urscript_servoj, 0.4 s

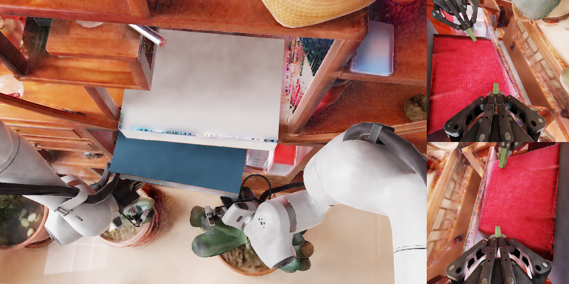R joints -1 97 18 -101 154 108 66, 424 -13 80, 75 52 -40, 33 22 92, 0. L joints 27 96 -11 -102 -120 117 -64, 407 181 64, 67 -62 -41, -30 29 -91, 0. Camera 164 -16 1291, 27 2 -96, 9 -100 0
servoj([-0.0260, 1.6962, 0.3138, -1.7634, 2.6889, 1.8778, 1.1511]) # right
rq_move(255) # right
servoj([0.4798, 1.6736, -0.1893, -1.7801, -2.0932, 2.0394, -1.1210]) # left
rq_move(255) # left

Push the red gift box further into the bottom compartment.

servoj([-0.0244, 1.7274, 0.3243, -1.7236, 2.6916, 1.8933, 1.1331]) # right
servoj([0.4859, 1.6553, -0.1976, -1.7687, -2.0960, 2.0504, -1.1689]) # left
rq_move(254) # left
